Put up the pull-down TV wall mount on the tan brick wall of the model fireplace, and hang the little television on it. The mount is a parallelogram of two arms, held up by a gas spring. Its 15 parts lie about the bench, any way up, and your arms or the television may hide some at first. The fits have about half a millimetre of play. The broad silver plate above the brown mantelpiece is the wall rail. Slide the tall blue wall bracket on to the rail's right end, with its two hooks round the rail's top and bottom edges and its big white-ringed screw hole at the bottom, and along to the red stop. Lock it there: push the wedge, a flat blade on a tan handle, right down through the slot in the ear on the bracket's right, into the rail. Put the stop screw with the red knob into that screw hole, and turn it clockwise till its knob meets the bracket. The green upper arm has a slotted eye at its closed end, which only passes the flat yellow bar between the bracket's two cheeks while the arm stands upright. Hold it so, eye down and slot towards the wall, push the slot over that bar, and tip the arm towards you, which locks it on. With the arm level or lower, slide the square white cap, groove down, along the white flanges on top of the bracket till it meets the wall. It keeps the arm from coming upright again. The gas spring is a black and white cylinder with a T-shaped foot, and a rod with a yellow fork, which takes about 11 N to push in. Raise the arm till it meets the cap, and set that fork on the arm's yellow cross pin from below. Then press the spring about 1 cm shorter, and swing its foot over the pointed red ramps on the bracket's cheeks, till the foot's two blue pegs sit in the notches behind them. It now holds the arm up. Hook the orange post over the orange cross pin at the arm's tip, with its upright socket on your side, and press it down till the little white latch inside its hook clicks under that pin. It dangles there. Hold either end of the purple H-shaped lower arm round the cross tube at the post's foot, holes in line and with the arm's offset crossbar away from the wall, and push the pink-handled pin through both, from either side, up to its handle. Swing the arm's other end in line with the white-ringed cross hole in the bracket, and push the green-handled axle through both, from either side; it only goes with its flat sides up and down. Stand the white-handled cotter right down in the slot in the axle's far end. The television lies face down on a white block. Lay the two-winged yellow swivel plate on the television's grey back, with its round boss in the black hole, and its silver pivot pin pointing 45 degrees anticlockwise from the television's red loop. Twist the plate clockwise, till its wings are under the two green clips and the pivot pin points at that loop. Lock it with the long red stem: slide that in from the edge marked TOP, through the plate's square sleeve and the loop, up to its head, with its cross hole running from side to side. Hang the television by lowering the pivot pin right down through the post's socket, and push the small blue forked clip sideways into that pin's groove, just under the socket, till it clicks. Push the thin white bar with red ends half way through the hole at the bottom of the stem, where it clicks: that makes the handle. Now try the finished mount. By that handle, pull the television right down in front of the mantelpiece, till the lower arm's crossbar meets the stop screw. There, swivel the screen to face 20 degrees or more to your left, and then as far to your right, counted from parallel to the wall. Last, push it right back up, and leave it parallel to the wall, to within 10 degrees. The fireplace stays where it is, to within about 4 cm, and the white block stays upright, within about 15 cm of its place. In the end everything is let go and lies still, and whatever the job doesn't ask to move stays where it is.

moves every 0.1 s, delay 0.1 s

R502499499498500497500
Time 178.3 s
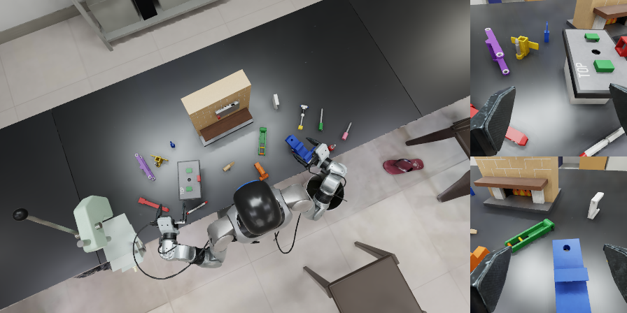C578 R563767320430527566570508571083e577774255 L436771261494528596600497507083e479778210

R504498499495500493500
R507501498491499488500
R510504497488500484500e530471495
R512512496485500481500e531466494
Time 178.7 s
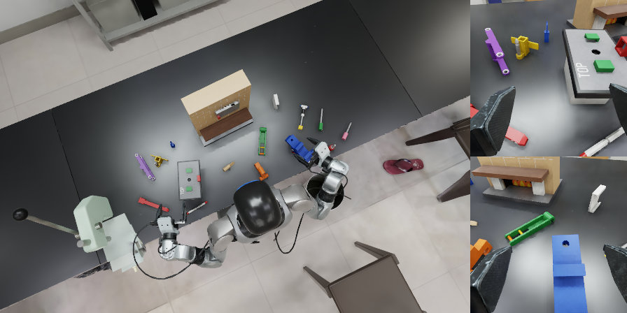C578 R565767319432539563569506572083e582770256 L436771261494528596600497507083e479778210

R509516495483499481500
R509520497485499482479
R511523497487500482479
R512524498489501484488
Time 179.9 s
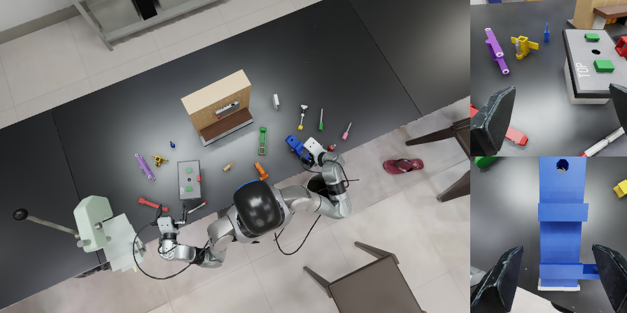C578 R571784316458582539568500573062e595753257 L436771261494528596600497507083e479778210

R503498502
R503498501
R503499501
R503499501
R503498501
R503498501
R503498502
R503498502
R503499501
R503498502
R503498502
R503499501
R503499501
R503498501
R503498502
R503498502
R503498502
R503498501
R503498501
R503498502
R503498502
R503498501
R503499501
R503499501
R503498501
R503498501
R503499502
R503498502
R503499501
R503499501
R503498502
R503498501
R503499501
R503499501
R503499501
R503499501
R503498501
R503498501
R503499501
R502499501
R502499501
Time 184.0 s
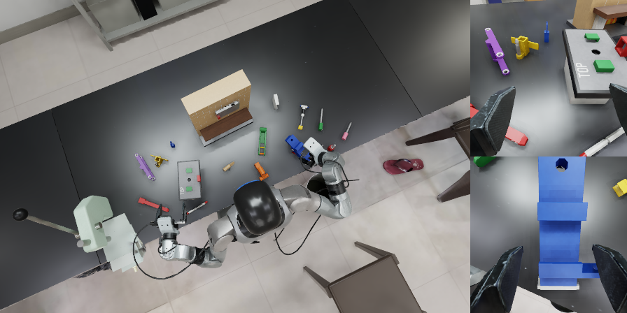C578 R571784316459582539568500573062e595753257 L436771261494528596600497507083e479778210

R502499501
R502499501
R502499501
R502499501
R502499501
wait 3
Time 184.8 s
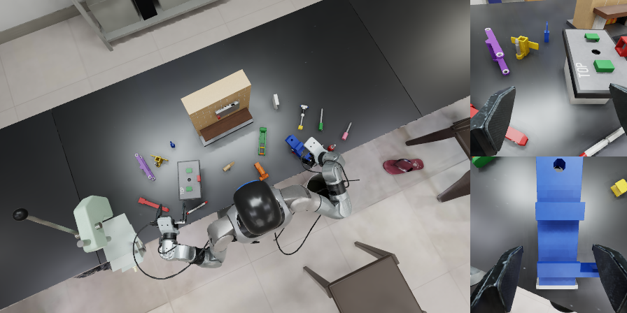C578 R571783317459582540569499572062e595753257 L436771261494528596600497507083e479778210

hold
R499504501
R498507502
R497510503
R497510503499500500500
R497508502
R498507501
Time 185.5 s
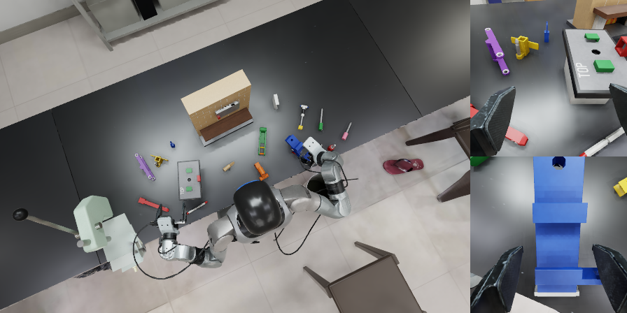C578 R570786318459582539569500572062e594754258 L436771261494528596600497507083e479778210

R498507502
R498507502
R497507502
R497507502
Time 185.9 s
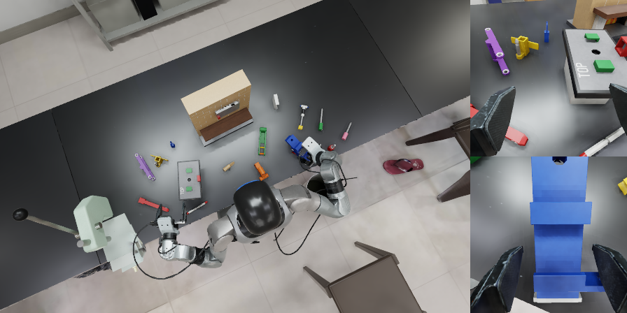C578 R570788318459582539569500572062e594755259 L436771261494528596600497507083e479778210

R497506502
R498505501
R498505501
R498505501
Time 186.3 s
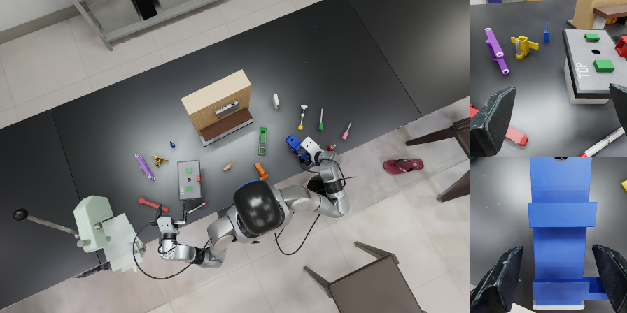C578 R570790318459583539569500572062e594756259 L436771261494528596600497507083e479778210

R498505502
R497506502
R497506502
R497506501
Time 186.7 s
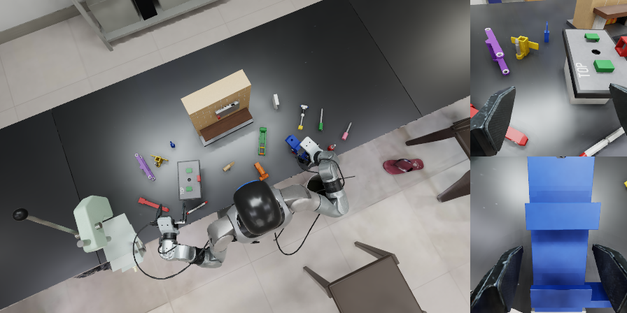C578 R569791319459583539569500572062e593756259 L436771261494528596600497507083e479778210

R498506501
R498504501500500499467
R498502501500500499467
R498501500500499500481
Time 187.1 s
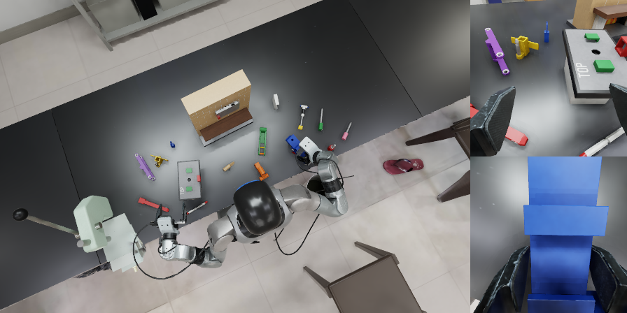C578 R569793319460583539569500572045e593757259 L436771261494528596600497507083e479778210

R498501499500499500489
R498501500500499500489
R498501500500499500489
hold
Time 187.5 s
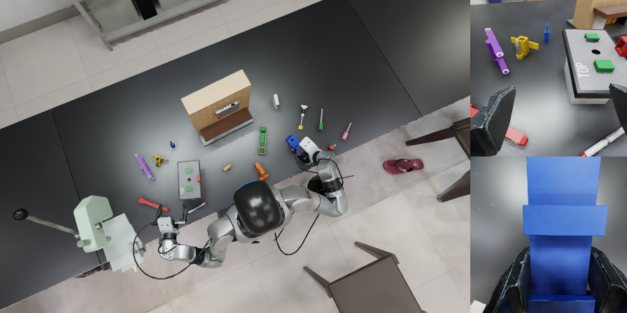C578 R569793320460583539569500572041e593757259 L436771261494528596600497507083e478778210

hold
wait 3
L505493507499504501500
L509485515499508502500
R501492499 L520476526498515504500
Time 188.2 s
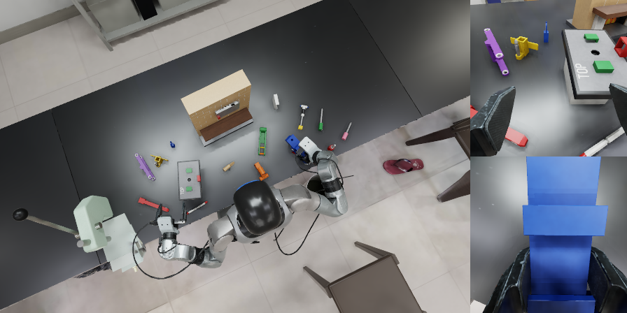C578 R569793320460583539569499572041e593757260 L437769262496529596600498505083e476777210

R503483499 L528473533497519504500e464482497
R495475500501497502490 L537472538495523505500e456476503
R485471501503493503490 L542473540495526504500
R468480500504486506490 L545475539495527504475
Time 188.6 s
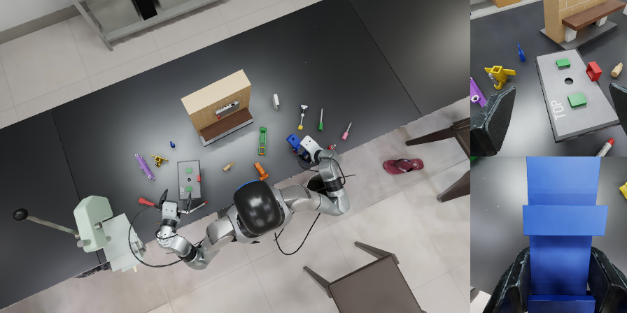C578 R568788319459583538568500574041e594756261 L446759274516533593598507480083e463771212

R456487500505481507490 L545479537494527504475
R447489496506476509490 L547485535492527505486
R442486493506473509490 L547489533491528505500e467460539
R441483489507471510490 L548496530490528504500e476459535
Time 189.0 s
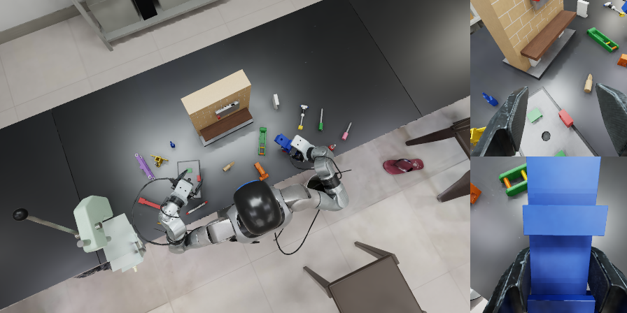C578 R554783319444576532550500587041e594757266 L462749289543541581584516447058e446760227

R441481486506471509490 L549498529491528504500
R444480483505472509490 L550501527492528504500
R446479481505473508490 L549506525492527505500
R452482481503476507490 L544512521491524505500
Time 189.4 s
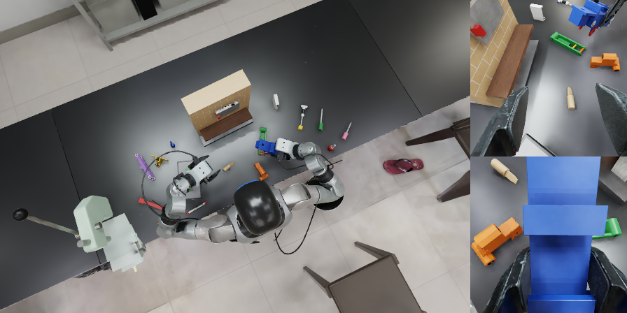C578 R534775316428567517518495598041e591758276 L481746299565551557557517420058e440747242

R457483483502478506490e490493533 L539513520493521506500
R465486486501481505490e491491529 L531512517495517506500
R469487488500484505490 L527509515497515506500
R475488492500488504490 L520507512499511505500
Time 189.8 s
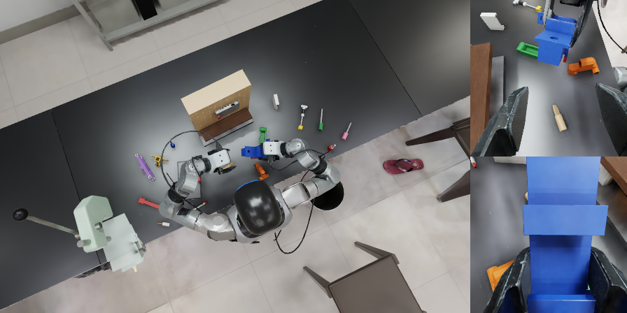C578 R520769311421562500493491599041e588757288 L496751304574559531531511405058e443743259

R480490495500490503490 L517505511500509504500
R487495498499494501490 L511502508501505503500
R491496500499496501490 L507499507502503502500
R495497500 L502496506503501501500
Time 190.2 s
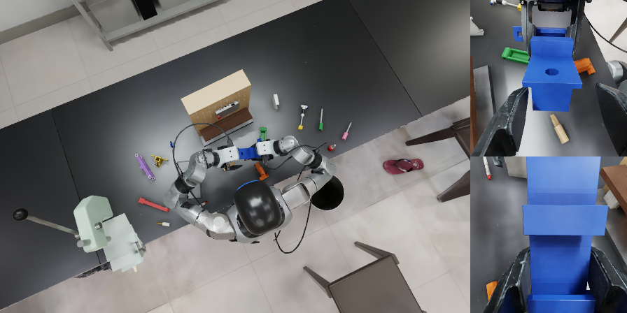C578 R514766309420559492483490598041e584756294 L503755306575563520519509402058e446743265

R497497500 L500493506504500500500
R498497500 L499491506504499500500
R498496500 L499491506504499500500
R498497500 L499491506504499500500
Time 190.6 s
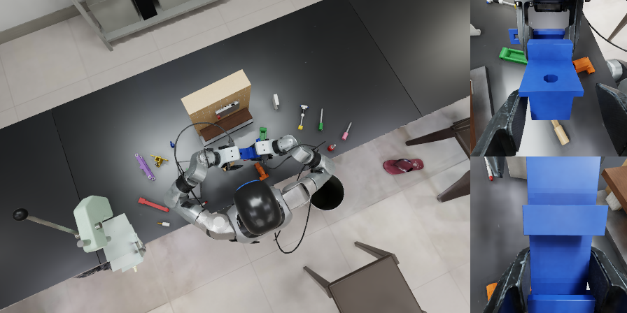C578 R513766309420559491482491598041e584756295 L503756306575564519518508402058e446743266

R498497500 L499491506504499500500
R498496500 L499491506504499500500
R498496500 L499491505504499500500
R498496500 L500493504503499500500
R498496501 L500495503
R498496501 L500496502
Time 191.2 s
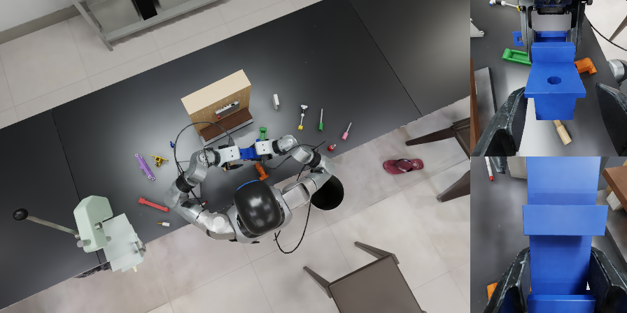C578 R513767309420560490482492598041e584756295 L503755307575563520518510402058e446743266

R498496501 L499496502
R498497500 L499496502
R499497501 L500496502
R499497500 L500496502
R499497500 L499496502
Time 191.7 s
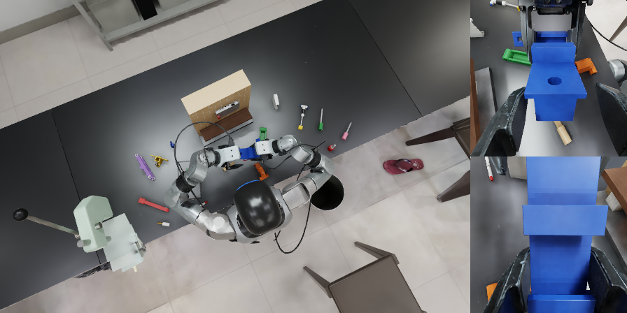C578 R513766309420559491482491598041e584756295 L503755307575563520518510402058e446743266

R499498500 L499496502
R499498500 L500496502
R499498501 L500496502
R499498500 L499496502
R499498501 L499496502
R499498501 L500496502
R499498500 L500496502
R499498500 L500496502
R499498500 L500496502
R499497500 L499496502
R499497500 L499497502
R499498500 L499498501
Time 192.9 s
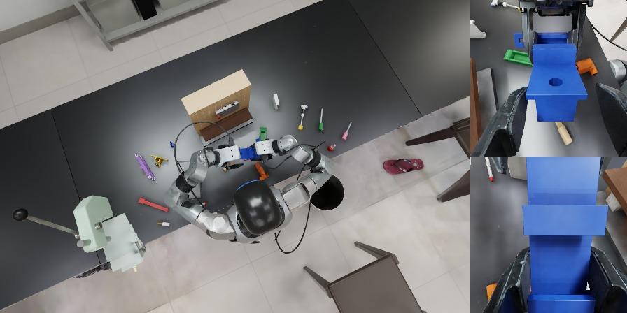C578 R513766309420559490482491598041e584756295 L503754307575563521518511402058e446742267

R499498501
R499498501
R499498501
R500498501
hold
R499498501
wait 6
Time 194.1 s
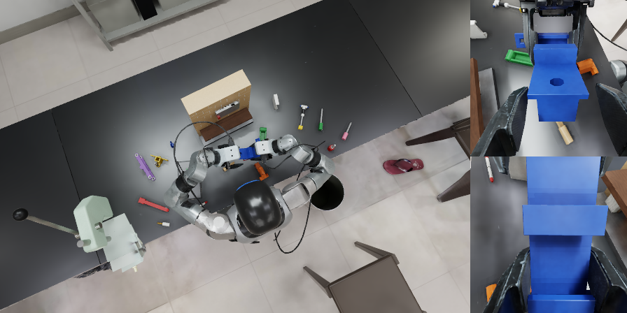C578 R513766309420559491482491598041e583755295 L503754307575563521518511402058e446742267

hold
L502503502
L504505504500500499500
L505507505
L505509504
L504507503499500499500
L504507502
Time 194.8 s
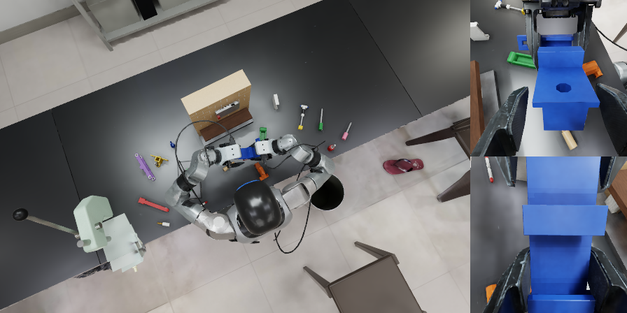C578 R512766309420559490482491598041e583755295 L504755309575562522519512402058e447743267

L504507501
L505507501
L505506500
L505506500
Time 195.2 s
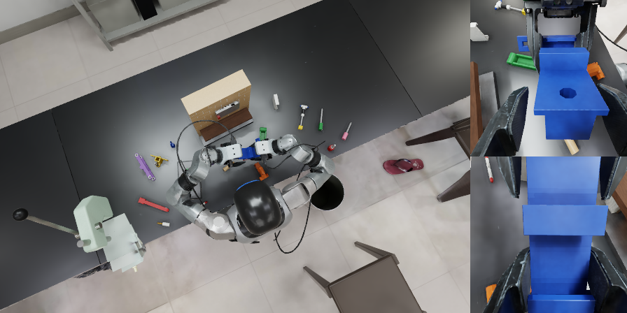C578 R512766309420559490482491598041e583755295 L505756310576562522519512403058e448745268

L505507500
L505507500
L505507500
L505507500
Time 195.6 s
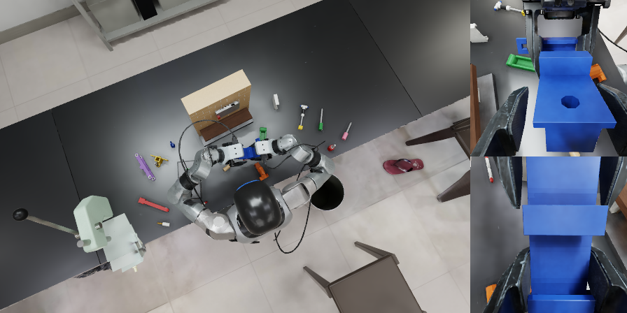C578 R512766309420559491482491598041e583755295 L507757310576561522519512403058e449745269

L505507500
L505507500
L505507500
L503506500
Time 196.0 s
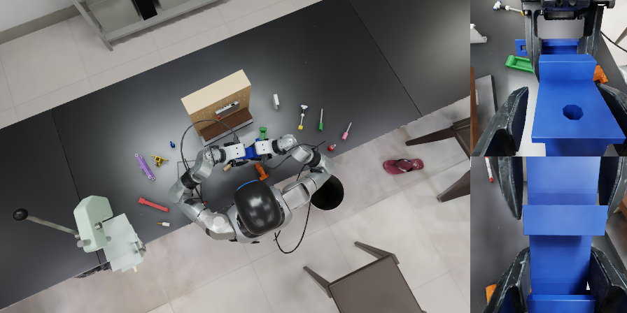C578 R512766309420559491482491598041e583755295 L508758311576561522519512403058e449746270

L502505499499500500471
L501504499499500500471
L501503499499500500484
L501503499499500500489
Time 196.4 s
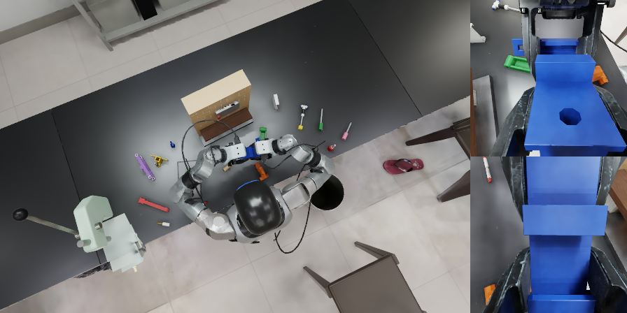C578 R512766310420559491482490598041e583755295 L509759311576561522519512402041e450747270

L501503499499500500489
L501503499499500500489
L501503499
L501503499
L501503499
L501502499
L501502499
L501502499
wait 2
R501501500
R502503501
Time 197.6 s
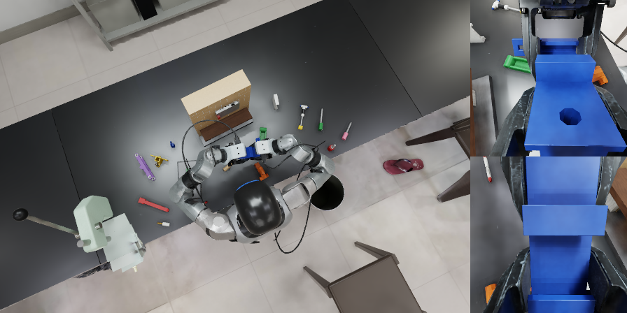C578 R513766310420559491482491598041e584755295 L509759311576561522519511402041e450747270

R502503501
R501502501501500500514
R501501501501500500512
R501502502500501500508
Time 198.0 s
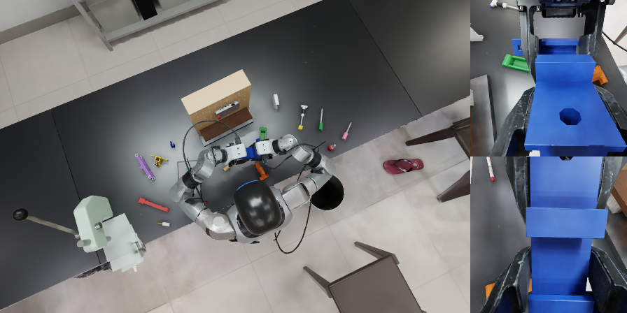C578 R513766309419558489480490597047e584756294 L509760310575562522519511402041e450747270

R501503503 L500497501
R502503504 L500497501
R502503504499503499500 L500497501
R502503504500503499500 L500498500
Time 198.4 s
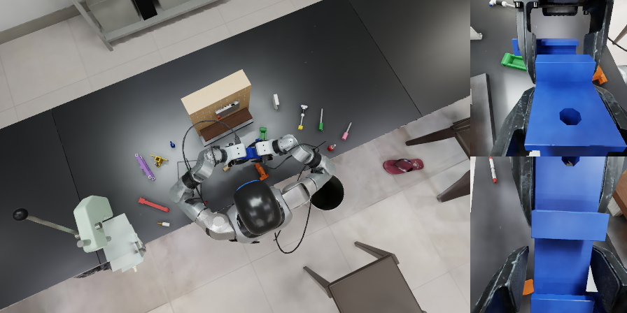C578 R513766309419557489479490597051e584756294 L509761310575562521519510402041e450747270

R502503504500503498500 L500498501
R502504504499503498500 L501498501
R502503503499503498500 L501498500
R502504503499503499500
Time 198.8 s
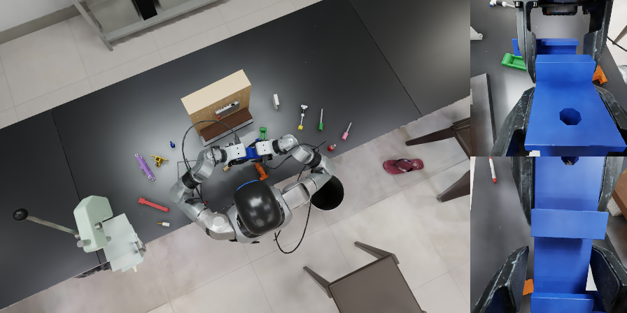C578 R513766309419557489479490597051e584756294 L509760310576562521519510402041e450747270

R502503503500503499500
R501503503
R501503503
R501503504
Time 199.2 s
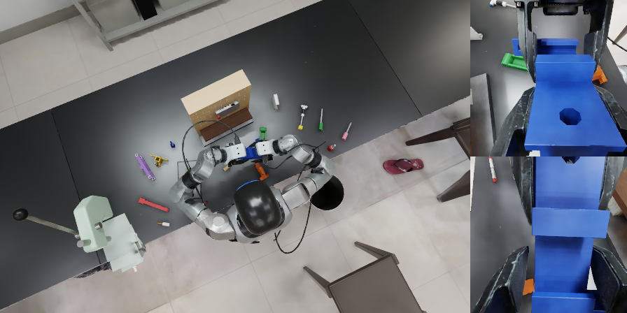C578 R513766309419558489479490597051e584756294 L509760310576562521519510402041e450747270

R501503504
R501503503
R501503503
R501503503
R502503503
R502503503
R501503503
R501503503
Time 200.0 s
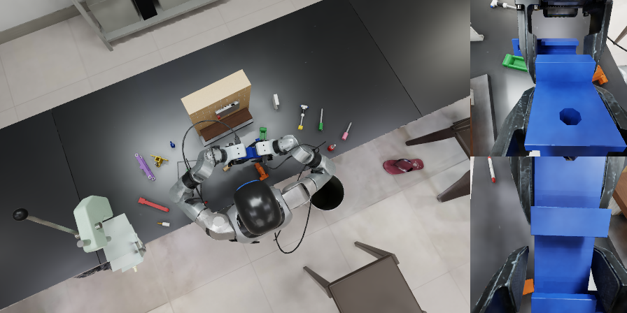C578 R513766309419558490480489597051e584756294 L509760311576562522519511402041e450747270

R501503503
R501503503
R501503503
R501503502
R501502502
R501502501
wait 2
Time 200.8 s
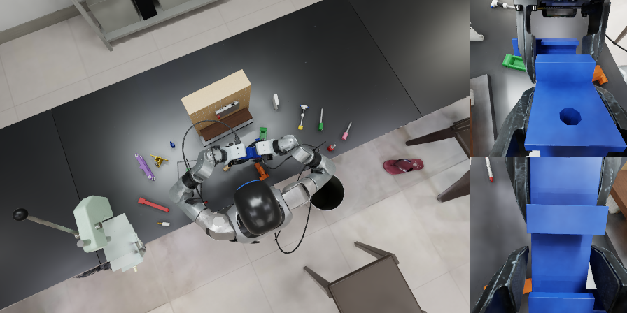C578 R513766310419558491481489598051e584756294 L509760311576562522519511402041e450747270

R504494501
R508486501
R512478500497500501500 L496505497498500497490
R513475499494499504500 L492510493495500495490
R511477498490497511500 L491514488493500492490
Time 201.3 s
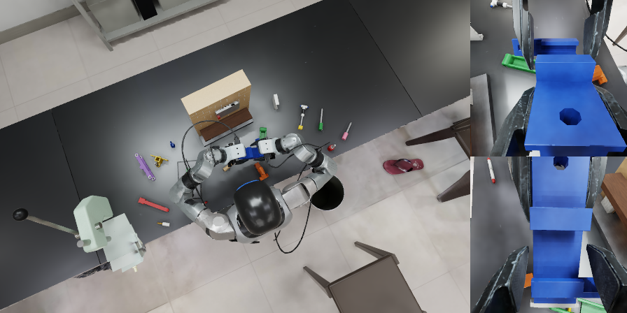C578 R516762310419558490481490598051e585754294 L508761310576561521520509402041e449748269

R509479497487497517500 L493514486492500491490
R507477496485496522500 L492516477490501488490
R507474497485496524500 L490517469489503486490
R507471499485496525506 L482513456492510487490
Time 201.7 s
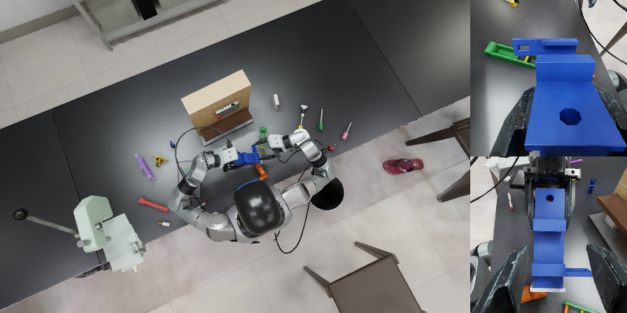C578 R519754309410538479479503598051e585758291 L504768305583554516522495403041e446754260

R508470499484496526506 L477506447497518487490
R507470500483496526500e496509495 L472502441504522489490
R507470500482496525500e496508496 L471501440508523491490
R505470501481496525500 L474488441511518488490
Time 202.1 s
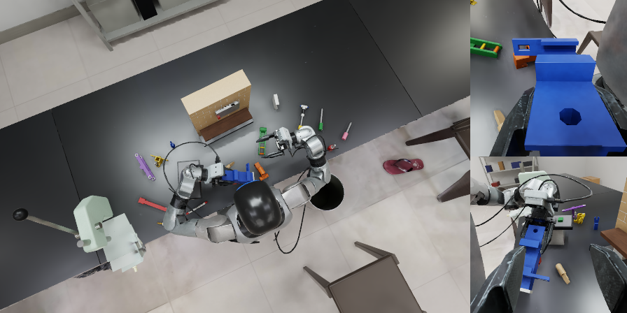C578 R521745310404504472473515595057e582764289 L495772287591541498503488401041e443757243

R502471501480496525500 L478474442511513482490
R499473502479495523500 L485458461507503475490e500475457
R497476502479495521500 L490448480505495472490e501475470
R490484501478495518500 L492452498499488471490
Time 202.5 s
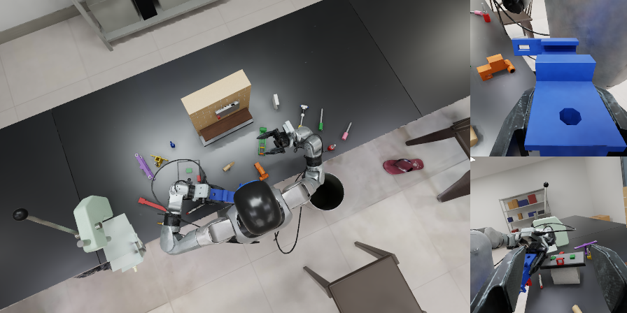C578 R521735312409469473464528589057e577769288 L487764270597523492493498400041e443753226

R484492499477495516500 L492458503495487470490
R478504495478495510500 L492466509492485473490
R475513492479495505500 L491471513489482475490
R475516489483496501500 L493475515487481476490
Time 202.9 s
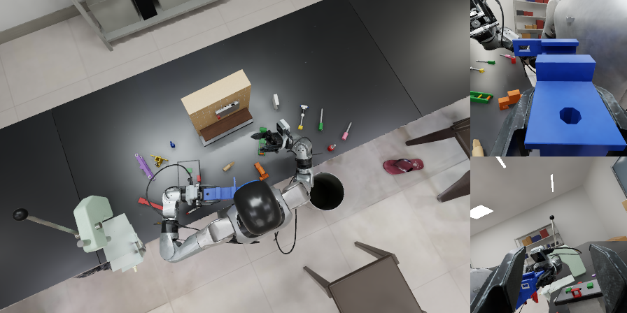C578 R516734313417447484457544578057e569775285 L484752271599491510509493401041e444749220

R476515488486496500500 L495476517487481477490
R479512488488496499500 L499480521488480477490
R480510489489497499500 L503483524488480478490
R483506490491497500500 L508488528490479478490
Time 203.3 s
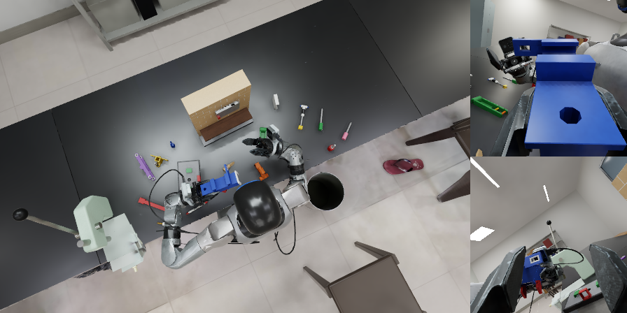C578 R509741312416446494457559568057e565779279 L483745278588470537530474408041e446749215

R485502490492497501500 L511492530490478478490
R490500491495497501500 L514497531491479478490
R493498491497497502500 L516501531491481479490
R496497491499496502500 L517506528492483482490
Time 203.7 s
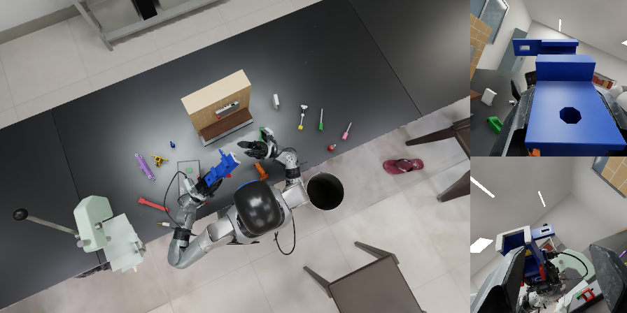C578 R504743312416446499458565563057e562781276 L485742289564454562545457422041e450758215

R497496491500497502500 L518509525493486483490
R498496492500497501500 L517510519494489486490
R498496492500497502500 L516509514495491488490
R499495492500496502500 L514508509496494491490
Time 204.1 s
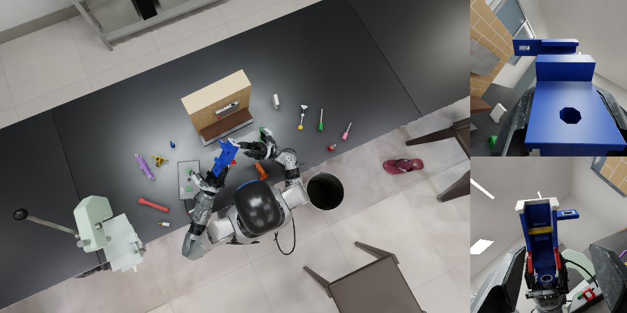C578 R504743311416446500458566562057e561781275 L489744299540448575550443434041e459773220

R499496492501497502500 L512506505497496492490
R499496492501497502500 L510505502498498495490
R498496493501497502500 L509504500498500496490
R498496493501497502500 L508503498499501498490
